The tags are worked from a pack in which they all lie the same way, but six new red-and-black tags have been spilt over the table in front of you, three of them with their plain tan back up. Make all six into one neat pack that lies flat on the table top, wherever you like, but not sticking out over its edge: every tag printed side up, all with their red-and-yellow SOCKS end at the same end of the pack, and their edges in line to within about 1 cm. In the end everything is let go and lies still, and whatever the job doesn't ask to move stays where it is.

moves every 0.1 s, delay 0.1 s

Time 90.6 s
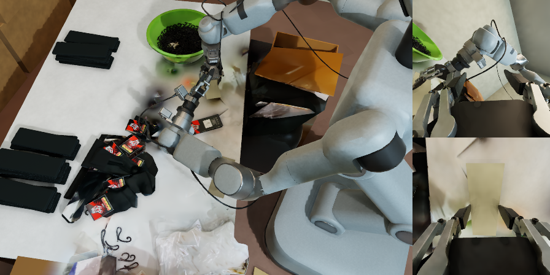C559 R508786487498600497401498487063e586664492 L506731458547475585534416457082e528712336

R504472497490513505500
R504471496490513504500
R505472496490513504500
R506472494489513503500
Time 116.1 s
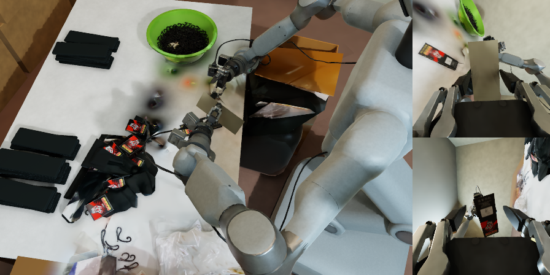C559 R504731430453475415488597479082e605687498 L511731413528540587539412528065e527655278

L497496509506494483500
L499499507505496485500e491502511
L500503505503497488500e491501511
L499504502501498494500
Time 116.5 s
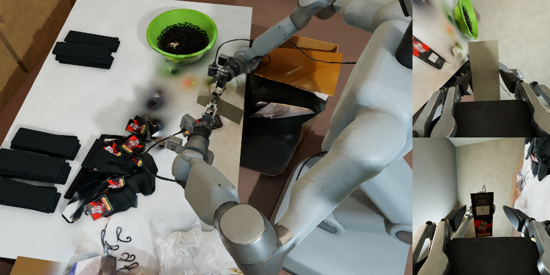C559 R504731430453475415488597479082e605687498 L510728416529526592516404522065e524656281

L499503500
L499502500
L499502500
L499502500
L499502499
hold
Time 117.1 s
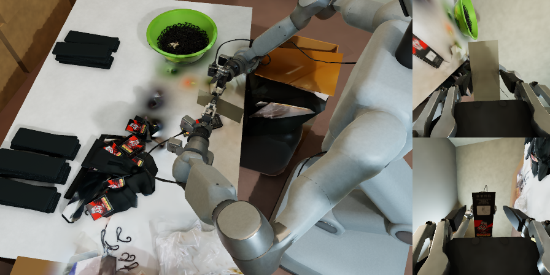C559 R504731430453475415488597479082e604687498 L510728417529525592513403521065e523656282

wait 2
R497498492500498500500
R495495485500496501500
R495495487501497501500
R496496492501498501500
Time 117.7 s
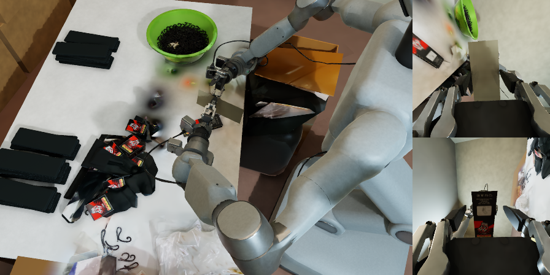C559 R503730426456475414488597478082e602687497 L510729417529525592513403522065e523656282

R496497492
R496497490500498501500
R496497492500498501500
R497498495
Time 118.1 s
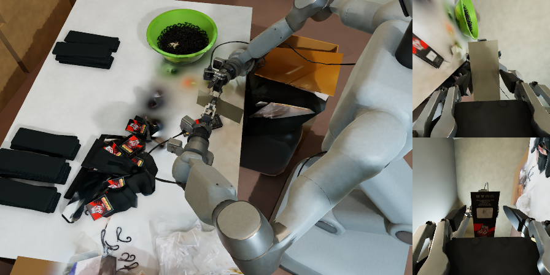C559 R502729423458475413487597478082e600687496 L510729417529525592513403522065e523656282

R497498496501498501500
R497498495
R496497495
R498499497
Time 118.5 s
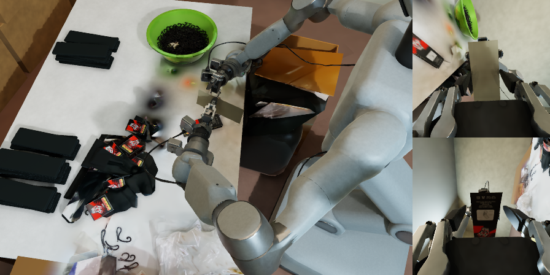C559 R500728420460475412487597479082e598687494 L510729417529525592513403522064e523656282

R499499498
hold
R499499500500499500477
R499499500500499500477
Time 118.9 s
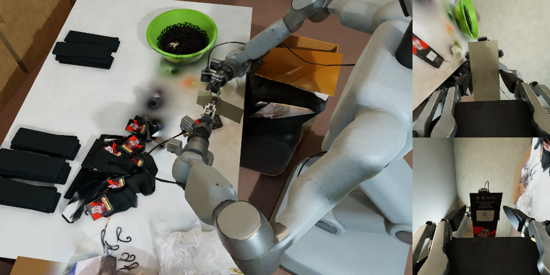C559 R500728420460475412487597478079e598687494 L510729417529525592513403522064e523656282

R500500501500500501483
R500499501500500500495
hold
hold
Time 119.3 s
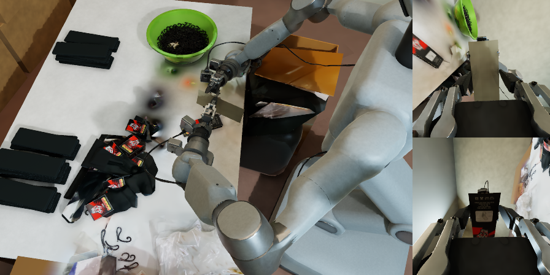C559 R500728420461475411487597479064e597687494 L510728417529524593513403521063e523656282

R500499500500500500506
hold
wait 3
L500500500500500500520
L500500500500500500520
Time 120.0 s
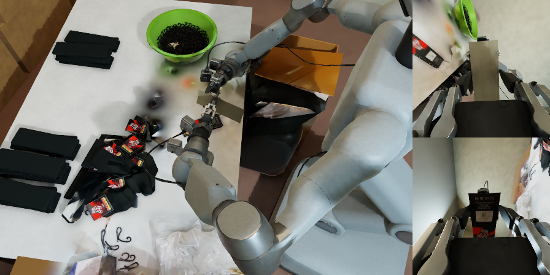C559 R500728420461475411487597479063e597687494 L510729417529525592513403522068e523656282

L497498495500500500514
R500503500 L494495490
R501499502 L487491481
R502495504 L483488474
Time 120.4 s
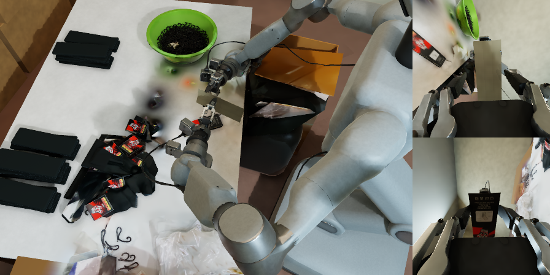C559 R500727420461475412487597478063e597686494 L509728413530525592513403522082e525656281

R502495503 L486491482
R502494504 L490491481
R504492505 L492489474e510491490
R503493506 L489491476e508491491
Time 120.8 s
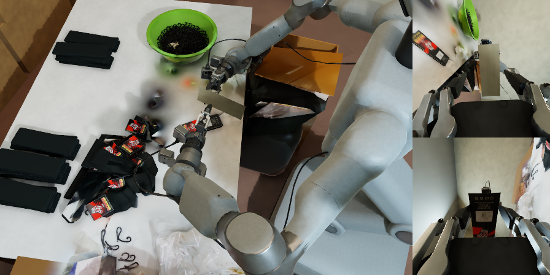C559 R501725422461475411487597478063e599684496 L504726404530525592513403522082e528654276

R504497507504501504500 L491492481
R506501510508502507500 L494491481
R506506511511503510500 L494493488
R505512508514504512500 L497496496
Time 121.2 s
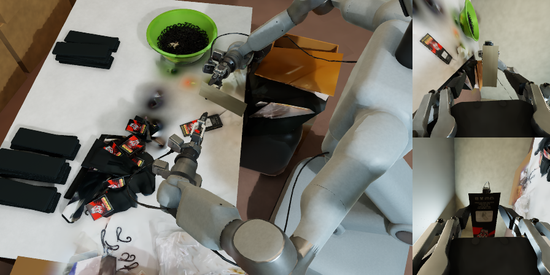C559 R503724425460479411479597486063e602681499 L501724395529525592513403522082e531651273

R504515505515503512500 L500496501
R503515505515503512500 L500496501e495492505
R502515504514502512500 L500496502e494490506
R503515503514502512500 L500497501
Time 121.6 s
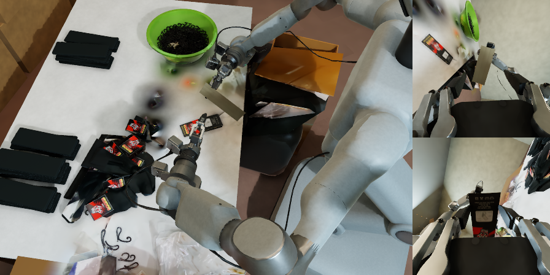C559 R504730428459491409460591509063e604679502 L501723395529525592513403522082e531650274

R502516504515502512500 L500498501
R502515504515501512500
R502515502515500513500e506500503
R502514502515499513500e507501503 Le494489507
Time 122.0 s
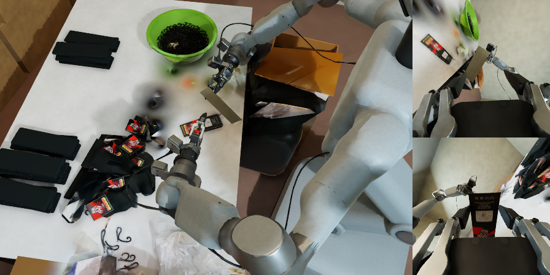C559 R505735429458502409446580527063e606677503 L501723395529525592513403522082e530649274

R501513503514500512500 Le493488508
R501514502514499512500
R501513502514498513500
R500514502515498513500
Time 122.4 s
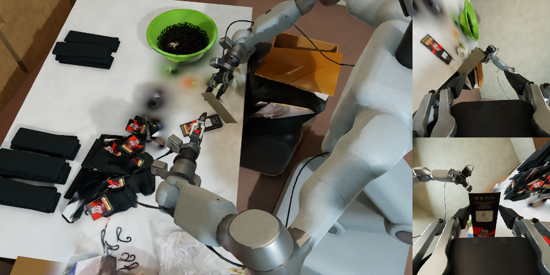C559 R506741430458515410431558542063e607675504 L501722395529525592513403522082e528646276

R501514501515498512500 Le493488509
R501513501515497512500 Le492486510
R501512501514496512500
R501512502514496511500
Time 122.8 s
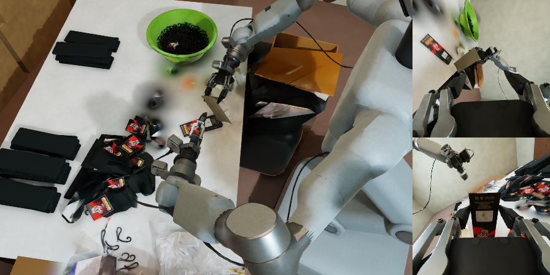C559 R506747431458526413420535549063e607672505 L501723395529525592513403522082e527643278

R501513501515495511500
R501512500515494512500e501495501 Le492487511
R501511500514494512500e501496501 Le491485513
R500509500513495512500
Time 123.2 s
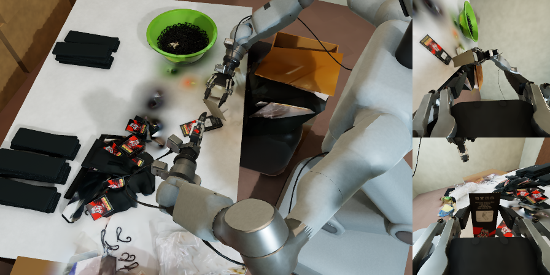C559 R506752431459537416413513548063e606669505 L501722395529524593513403521082e526642280

R501511501514494511500
R501510501514493510500
R500511500514492510500 Le492486514
R500510499514491511500 Le490483517
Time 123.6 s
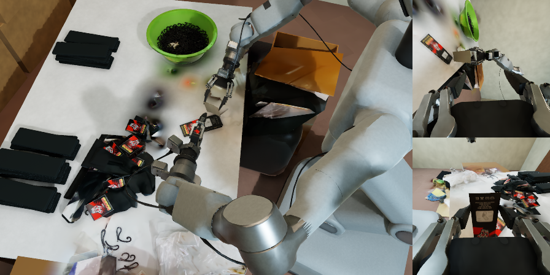C559 R506756432460547421409490540063e605666505 L501723395529524593513403522082e525640281

R501510500514491511500e498496500
R501510500514491510500e499497500
R500508499513491510500
R500508499513490509500 Le492486516
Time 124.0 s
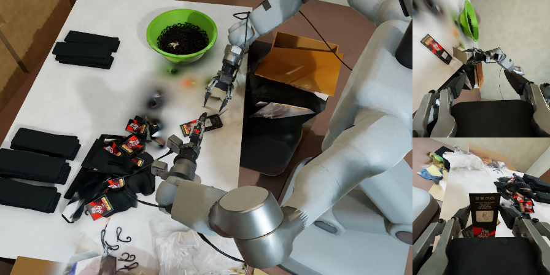C559 R507761433462557427408469523063e604664505 L501723395529525592513403522082e523637284

R500508499513490509500 Le491485519
R500509499513490509500
R501510499513489508500
R501509499513488508500e495497497
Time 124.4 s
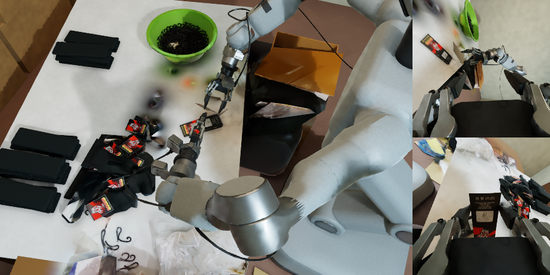C559 R507765433465566434411455502063e601660504 L501723395529525592513403522082e521633288

R500508500513488508500e495498498 Le492488517
R499507499512488508500 Le492487519
R500508498512487507500
R500508499513487507500
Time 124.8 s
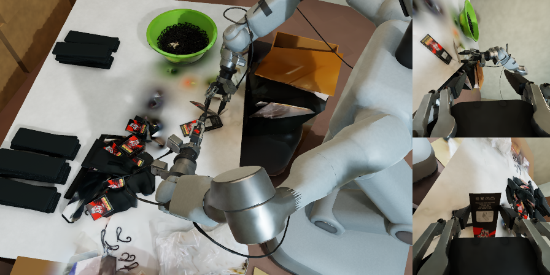C559 R507769433468575442420446474063e598658502 L501723395529525592513403522082e520631292

R501508499513487507500
R501507499512487506500 Le494491516
R501508499512486506500 Le493490517
R500508500512486506500
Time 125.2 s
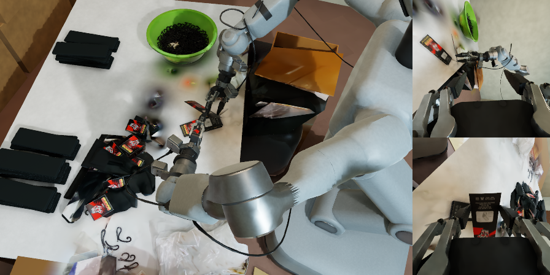C559 R507772433471582450430446453063e594655500 L501722395529524592513403521082e519630294

R501507499512486505500
R500507500512485504500
R500507499511485504500e488498491
R500507501511485504500e489498491 Le497496509
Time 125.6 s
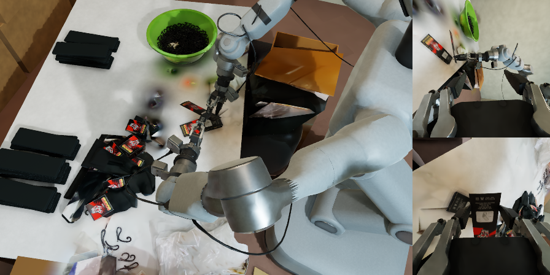C559 R507775433474588459446452431063e588652496 L501723395529525592513403522082e518629295

R501507500511485503500 Le497496508
R501507498511484502500
R501507500511484502500
R501507502511484502500
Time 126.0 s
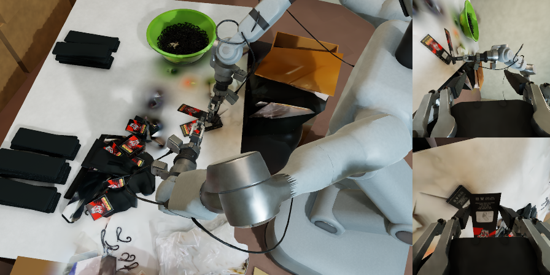C559 R508778433479592468466462414063e583651491 L501723395529525592513403522082e518628297

R501506502511483501500
R500505501511483501500
R499505501510484501500e489502488
R500506501510484500500e490504489
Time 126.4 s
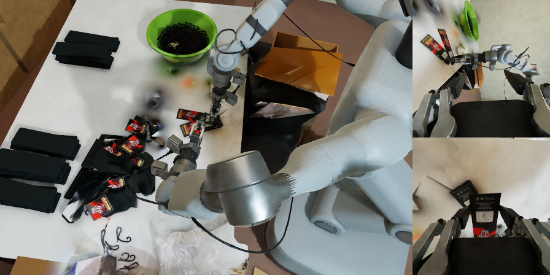C559 R508781434484597480492478403063e577649484 L501723395529525592513403522082e518627297

R500507500510484500500
R500506498509483499500
R501506500509483498500
R499505502509483499500
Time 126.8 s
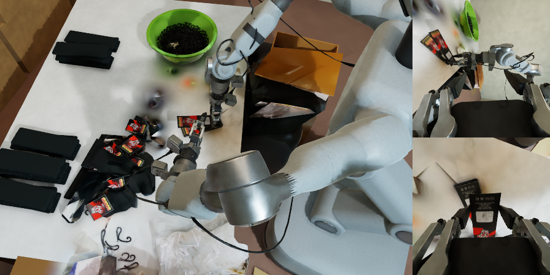C559 R508783434488599489513490401063e573649479 L501723395529525592513403522082e518627297

R500504501508485498500
R501503501507488498500
R499501502504494499500
hold
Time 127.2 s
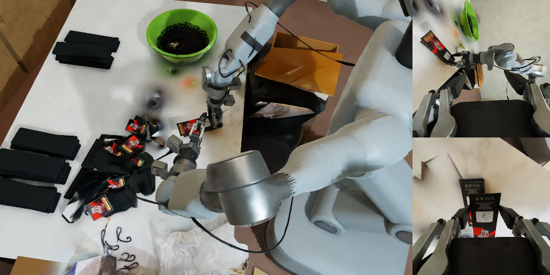C559 R508784434491600497531500405063e569648473 L501723395529525592513403522082e518627297

R499501502
hold
hold
hold
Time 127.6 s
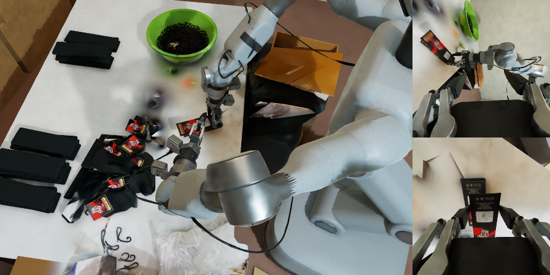C559 R508784434491600498532500405063e568648473 L501723395529525592513403522082e518627297

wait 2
R504504510
R507508520
R508519523
R507526518
R506523509
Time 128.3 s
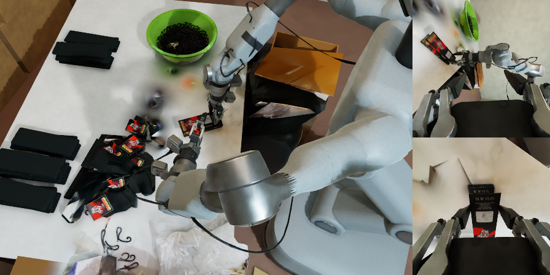C559 R510789441491600498532500405063e570650475 L501723395529525592513403522082e518627297

R502515505
R499506501
R499502500
hold
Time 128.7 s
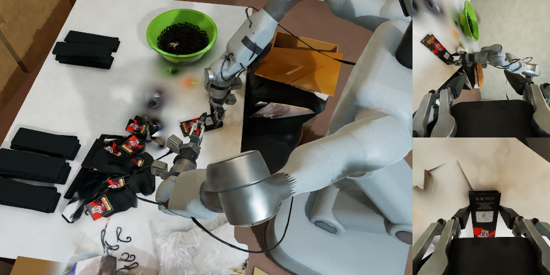C559 R511794443492600498532500405063e570654476 L501723395529525592513403522082e518627297

hold
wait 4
R500500500499500500520
R500500500500500500520
R500497501500501500514
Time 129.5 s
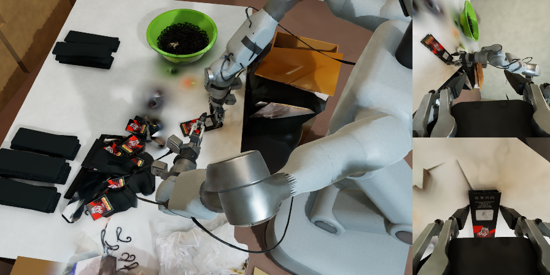C559 R511794443492600497532500405073e570654476 L501723395529525592513403522082e518627297

R500494500
R500481500
R499470501
R498460501
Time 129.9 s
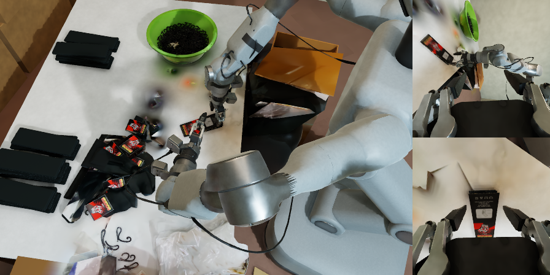C559 R511790443492600497531500405082e571651477 L501723395529525592513403522082e518627297

R499455500
R498458500e506463501
R498463500e505465498
R500475501
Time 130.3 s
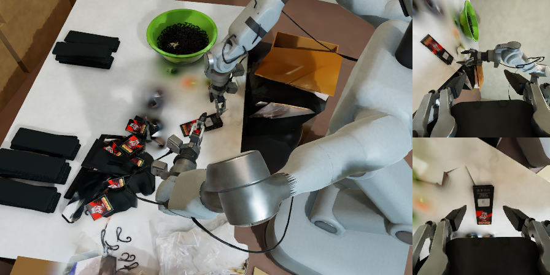C559 R511775443492600497531500405082e573639478 L501723395529525592513403522082e518627297

R501484501
R502493500
R500497500
hold
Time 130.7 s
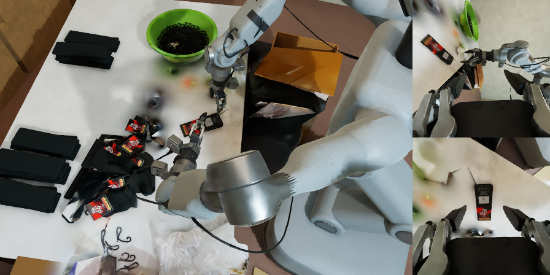C559 R511769443492600497531500405082e574634478 L501723395529525592513403522082e518627297

hold
hold
hold
hold
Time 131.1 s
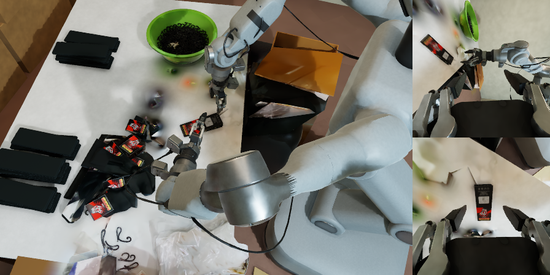C559 R511769443492600497531500405082e574634478 L501723395529525592513403522082e518627297

hold
hold
hold
hold
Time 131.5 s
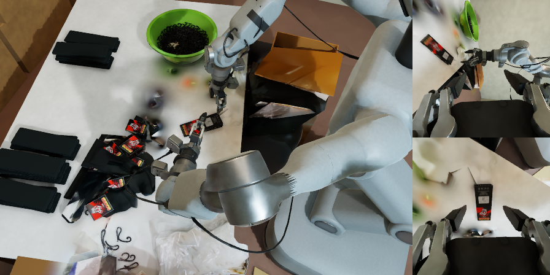C559 R511769443492600497531500405082e574634478 L501723395529525592513403522082e518627297

hold
hold
hold
hold
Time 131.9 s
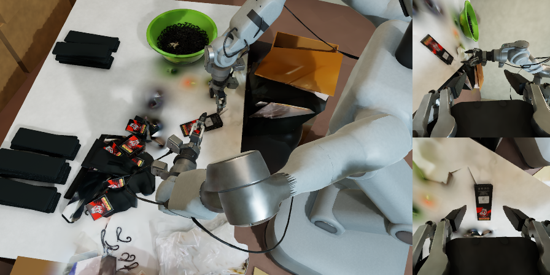C559 R511769443492600497531500405082e574634478 L501723395529525592513403522082e518627297

done
